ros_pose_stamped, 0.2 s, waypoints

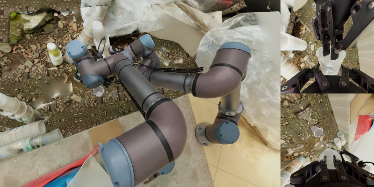R 553 330 297, -5 83 -55, -68 38 63, 26. L 551 372 262, 3 -15 -99, -100 -3 -3, 63. Camera 173 378 1125, 21 -24 -95, -33 -93 16
right_pose: {position: {x: 0.5526, y: 0.3298, z: 0.2967}, orientation: {x: -0.336, y: 0.815, z: 0.446, w: 0.153}}
right_gripper: {position: 0.0255}
left_pose: {position: {x: 0.5515, y: 0.3721, z: 0.2624}, orientation: {x: 0.715, y: -0.694, z: 0.065, w: 0.044}}
left_gripper: {position: 0.0631}

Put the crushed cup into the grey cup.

right_pose: {position: {x: 0.5528, y: 0.3361, z: 0.2924}, orientation: {x: -0.336, y: 0.816, z: 0.446, w: 0.152}}
right_gripper: {position: 0.0655}
left_pose: {position: {x: 0.5515, y: 0.3720, z: 0.2625}, orientation: {x: 0.716, y: -0.694, z: 0.064, w: 0.045}}
left_gripper: {position: 0.0237}
